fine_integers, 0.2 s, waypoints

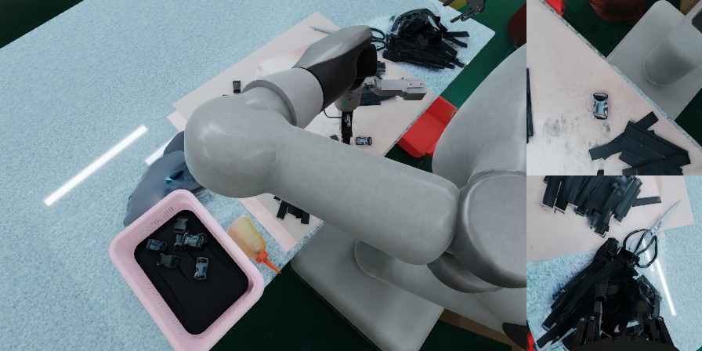R 292 -499 172, 46 37 -81, 88 -29 37, 45. L 273 -4 98, -14 -13 -98, -71 70 1, 40. Camera 126 444 795, 28 -28 -92, -71 -70 0
29194,-49887,17228,23314,18661,9696,4486,27290,-372,9769,11406,-27319,952,4037

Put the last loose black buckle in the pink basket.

29170,-49873,17208,23322,18671,9678,4602,26103,-5166,7532,11343,-27142,1049,4110
